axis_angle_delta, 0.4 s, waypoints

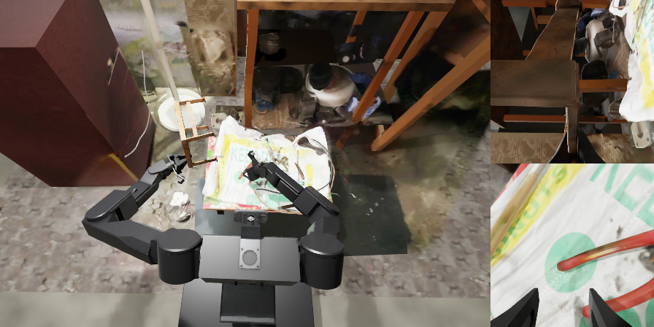R 494 16 87, 28 57 -77, 61 -72 -31, 39. L 492 292 239, 58 -81 -1, -1 0 -100, 4. Camera -136 12 1262, 51 1 -86, 3 -100 0

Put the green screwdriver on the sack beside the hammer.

right position: -0.6 -5.9 -0.3; rotation: -0.30 -0.25 0.92 11.5; gripper: 4.0
left position: 0.0 0.0 0.0; gripper: 0.0
